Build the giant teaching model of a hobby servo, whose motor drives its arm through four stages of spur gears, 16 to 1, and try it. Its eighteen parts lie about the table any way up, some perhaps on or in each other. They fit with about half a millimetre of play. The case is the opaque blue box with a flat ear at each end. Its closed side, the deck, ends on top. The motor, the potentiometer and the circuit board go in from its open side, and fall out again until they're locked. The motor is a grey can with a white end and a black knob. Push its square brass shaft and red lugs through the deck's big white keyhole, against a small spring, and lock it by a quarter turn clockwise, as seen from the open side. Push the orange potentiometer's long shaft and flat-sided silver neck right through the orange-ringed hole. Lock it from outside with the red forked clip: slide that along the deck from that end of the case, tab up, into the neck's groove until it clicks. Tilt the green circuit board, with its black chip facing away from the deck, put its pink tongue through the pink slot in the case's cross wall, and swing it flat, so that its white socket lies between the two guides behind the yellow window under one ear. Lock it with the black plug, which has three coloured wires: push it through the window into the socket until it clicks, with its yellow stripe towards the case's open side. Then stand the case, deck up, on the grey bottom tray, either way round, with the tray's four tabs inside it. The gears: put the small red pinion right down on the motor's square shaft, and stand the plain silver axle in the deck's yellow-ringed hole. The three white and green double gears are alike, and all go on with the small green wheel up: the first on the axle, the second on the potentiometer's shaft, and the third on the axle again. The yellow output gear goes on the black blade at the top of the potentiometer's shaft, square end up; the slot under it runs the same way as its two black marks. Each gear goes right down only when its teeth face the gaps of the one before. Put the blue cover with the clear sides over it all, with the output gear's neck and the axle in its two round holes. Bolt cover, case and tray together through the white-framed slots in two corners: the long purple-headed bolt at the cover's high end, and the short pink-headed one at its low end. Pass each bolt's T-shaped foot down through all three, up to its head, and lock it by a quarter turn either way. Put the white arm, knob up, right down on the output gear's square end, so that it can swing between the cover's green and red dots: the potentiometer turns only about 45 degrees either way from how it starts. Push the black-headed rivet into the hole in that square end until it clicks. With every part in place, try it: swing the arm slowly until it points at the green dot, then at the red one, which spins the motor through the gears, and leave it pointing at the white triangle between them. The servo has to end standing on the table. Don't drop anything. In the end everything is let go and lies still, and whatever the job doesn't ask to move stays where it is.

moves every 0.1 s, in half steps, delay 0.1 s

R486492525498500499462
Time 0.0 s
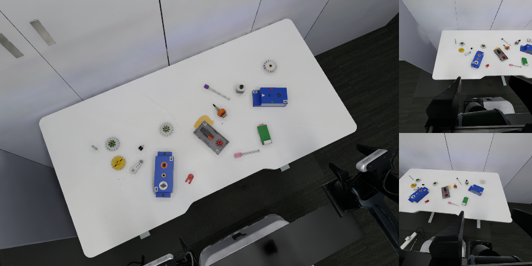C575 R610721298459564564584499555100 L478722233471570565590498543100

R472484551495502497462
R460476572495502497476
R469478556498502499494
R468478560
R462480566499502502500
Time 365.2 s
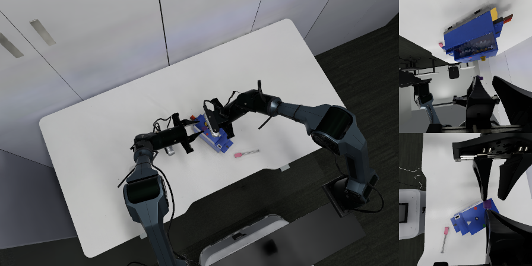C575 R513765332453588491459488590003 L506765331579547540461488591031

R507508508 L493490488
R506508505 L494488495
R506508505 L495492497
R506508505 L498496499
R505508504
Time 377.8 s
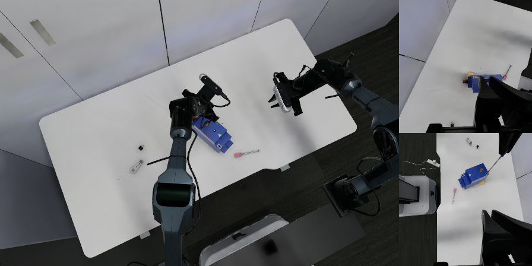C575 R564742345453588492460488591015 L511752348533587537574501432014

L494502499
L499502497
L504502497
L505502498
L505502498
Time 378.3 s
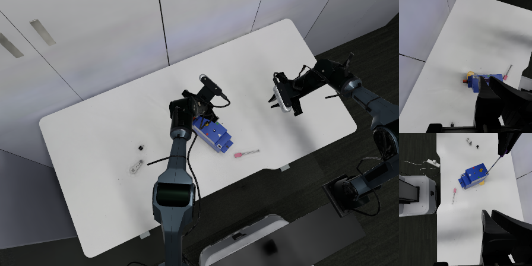C575 R564742345453588492460488591015 L511752348533586538574501433014

L501502498
L494502499
L491502500
L491502500
L496500500
L502500501
L502500501
L504500502
L499500502
L493500501
L492500503
L490500502
L495498502
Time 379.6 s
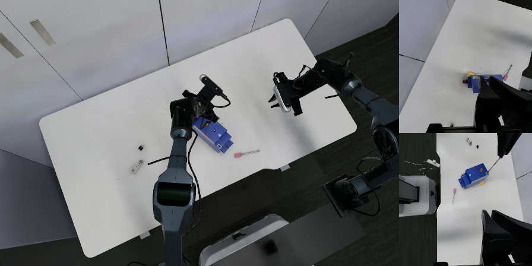C575 R564742345453588492460488591015 L511753348533587537574501433014

L502496501
L504496502
L505496503
L499498502
L493500501
L494500499
L496500500
L496500500
L494500499
L496500500
L494500499
L496500500
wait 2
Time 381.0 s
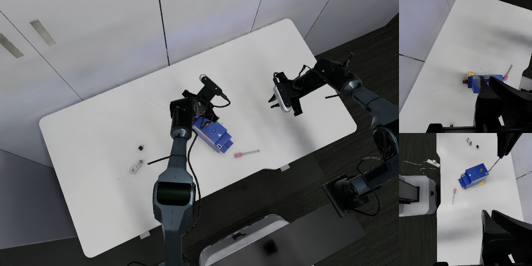C575 R564742345453588492460488591015 L511753348533586538574501433014

L498514499
L500526500
L499538502
L499544502
L500538500
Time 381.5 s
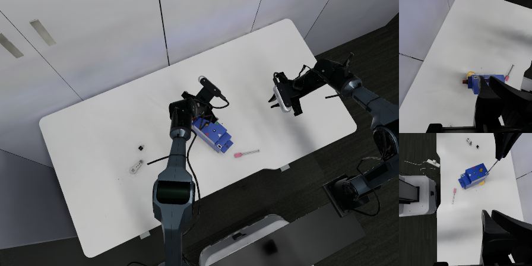C575 R564742345453588492460488591015 L511757348534586537574500433014

L501530498
L501522498
L499518497
L497514496
L496510498
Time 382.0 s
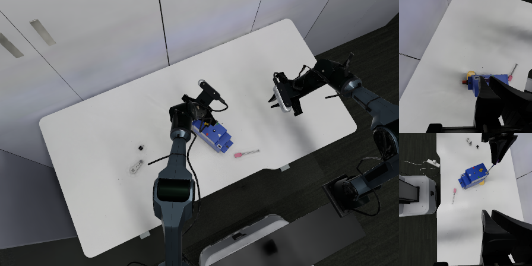C575 R564742345453588492460488591016 L511762348534586538574500433014

L501508498
L507506499
L507504499
L507504499
L504504500
L502504501
L499504502
L496502503
L499502502
L504502502
L506502501
L508502502
L508502502
L507502503
L503502504
L498502504
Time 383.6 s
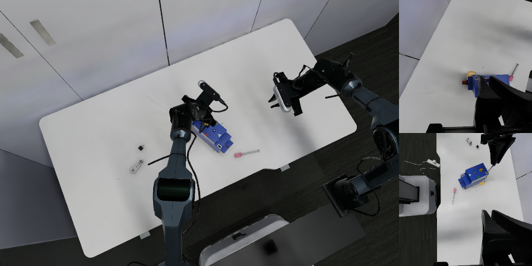C575 R564742345453588492460488591016 L511763348534586538574500433014

L496502503
L496502503
L504502502
L510502502
L510502502
L508502502
L504504502
L497506501
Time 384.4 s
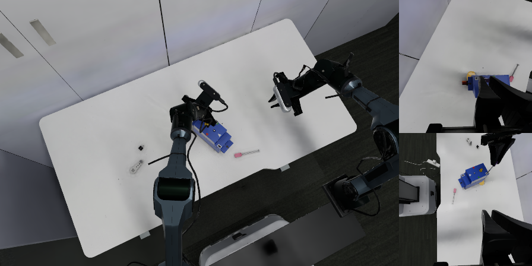C575 R564742345453588492460488591016 L511763348534586538575500433014

L497506501
L499506502
L500506500
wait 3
L502518501
L504532502
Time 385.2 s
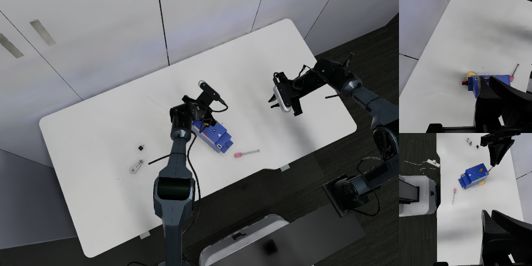C575 R564742345453588492460488591016 L511764348534586538574500433014

L504544502499502502490
L504548502
L505542503499500502490
L506534501496500503490
L508522502496500505490
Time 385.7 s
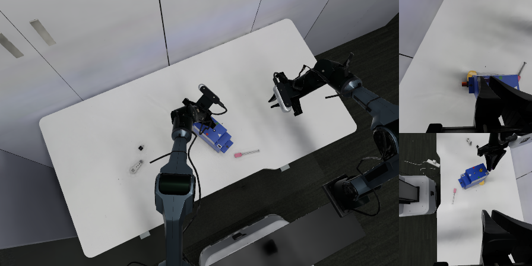C575 R564742345453588492460488591016 L511774348533587536574500433014

L510516502495502506490
L512508503493502506490
L512502503492502507490
L506498501496502505490
L503498499
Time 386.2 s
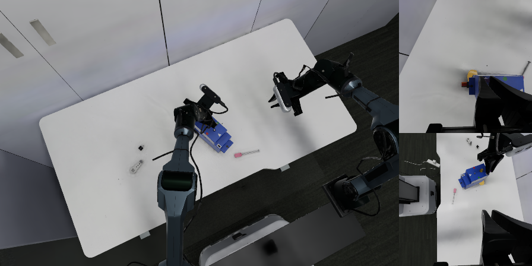C575 R564742345453588492460488591016 L511776349530589533575500434014

L500500496503502499490
L501500494505502498490
L499500493506502496490
L502500492507500494490
L503500495504502497490
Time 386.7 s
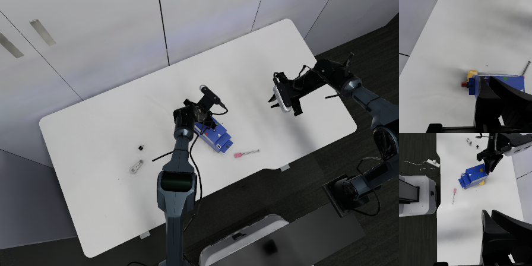C575 R564742345453588492460488591016 L511776349532588536574500433014

L505498498499502502490
L505494503496502503490
L505492504494500504490
L503494504
L500494500499502502490
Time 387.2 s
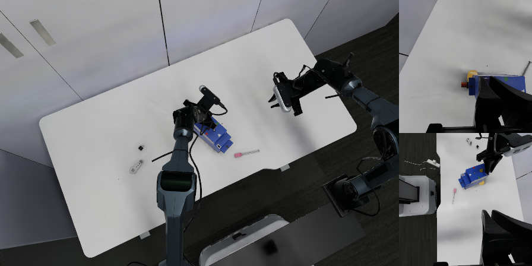C575 R564742345453588492460488591016 L511777349531588535575499434014

L497494496504502497490
L498494495506502496490
L499496493507502494490
L501494494507500494490
L503490499503500499490
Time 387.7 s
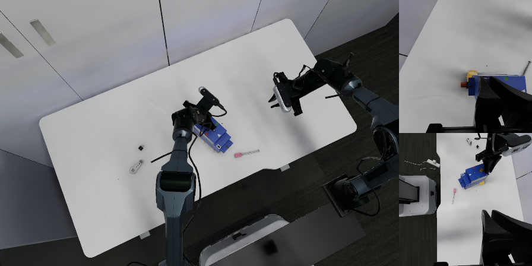C575 R564742345453588492460488591016 L511778348534587537574499433014

L505490503499500502490
L504490506496500503490
L504490506496502505490
L503492504499502502490
L500492500503502499490
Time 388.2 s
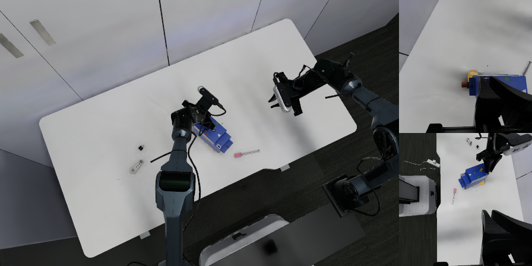C575 R564742345453588492460488591016 L511777349533587536575499434014

L500492496505502498490
L501494494509502495490
L500492496507500494490
L501494498504500495490
L506496501500500500490
